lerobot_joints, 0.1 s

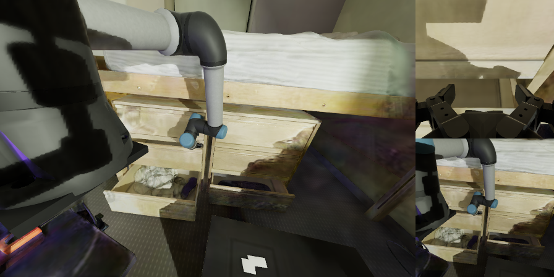R joints -184 -6 79 -33 73 166, 666 162 -691, 75 25 -61, 31 -95 0, 85. Camera -62 -218 -172, 82 31 -48, 39 -92 7
{"j1.pos": -184.1, "j2.pos": -5.8, "j3.pos": 79.1, "j4.pos": -33.3, "j5.pos": 72.6, "j6.pos": 165.8, "grip.pos": 100}

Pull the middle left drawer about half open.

{"j1.pos": -184.2, "j2.pos": -5.2, "j3.pos": 78.8, "j4.pos": -33.4, "j5.pos": 72.6, "j6.pos": 165.6, "grip.pos": 100}
